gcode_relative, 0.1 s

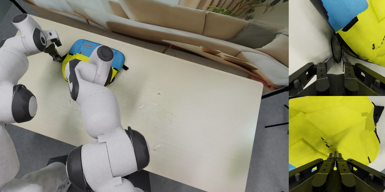R 612 217 81, 4 46 -89, -71 64 30, 1. L 636 467 18, -9 -11 -99, -71 -69 14, 22. Camera 324 -178 1003, 23 7 -97, 28 -96 0

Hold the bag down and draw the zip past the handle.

T1 G91 G1 X-0.3 Y-0.1 Z-2.3 A0.0 B0.0 C0.0 S0.2
T2 G91 G1 X0.0 Y0.0 Z0.0 A0.0 B0.0 C0.0 S0.0
